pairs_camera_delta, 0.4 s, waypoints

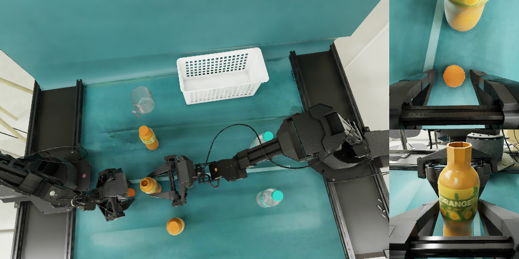R -136 174 743, -98 22 3, -20 -92 34, 42. L -216 210 808, 52 15 84, 29 90 -33, 43. Camera 844, -2 -34 -94

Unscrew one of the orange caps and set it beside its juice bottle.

R: position x=+0 y=+0 z=+0 rotation rx=+0.0 ry=+0.0 rz=-0.1 grip=+14 | L: position x=-1 y=-1 z=+1 rotation rx=+0.2 ry=-0.3 rz=+0.1 grip=+4
